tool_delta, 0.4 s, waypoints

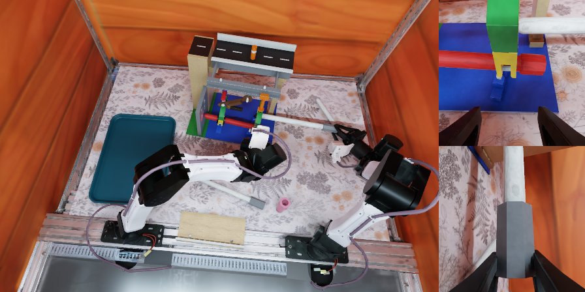R 441 829 511, -49 19 85, 4 -97 24, 28. L 142 829 460, 15 52 84, 98 2 -18, 49. Camera 940, 1 88 47, 100 -2 0

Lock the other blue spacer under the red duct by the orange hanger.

R516497511500499501472 L500500500500500500501
